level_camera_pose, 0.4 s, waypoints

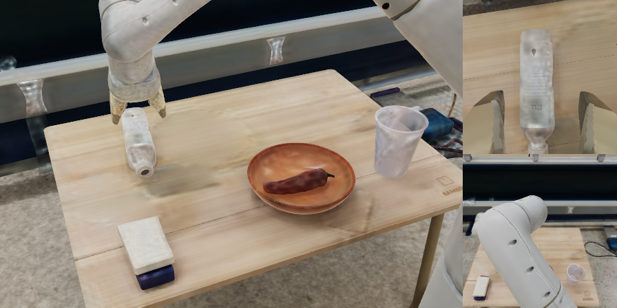R -195 560 927, -10 90 42, 97 0 24, 89. Camera 665, 0 58 82, 100 0 0
R451640482490590542597500524089

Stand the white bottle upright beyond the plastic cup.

R451653481489590542597500526090
